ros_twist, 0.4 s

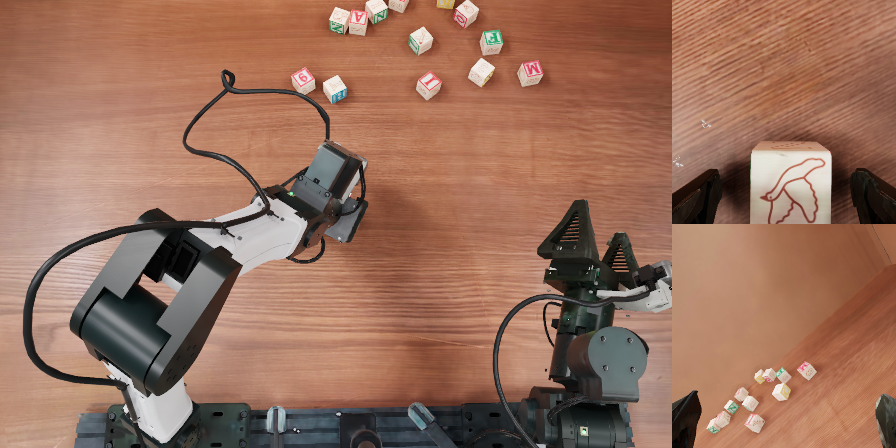R 238 -301 209, 96 -29 1, -22 -75 -63, 91. L 342 26 15, 41 -22 -89, -47 -88 0, 64. Camera 29 16 876, 31 1 -95, 0 -100 -1

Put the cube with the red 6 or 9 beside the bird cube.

right_twist: {linear: {x: 0.000, y: 0.000, z: 0.000}, angular: {x: 0.00, y: 0.00, z: 0.00}}
right_gripper: {position: 0.091}
left_twist: {linear: {x: 0.027, y: -0.016, z: 0.066}, angular: {x: 0.00, y: 0.00, z: -0.01}}
left_gripper: {position: 0.064}
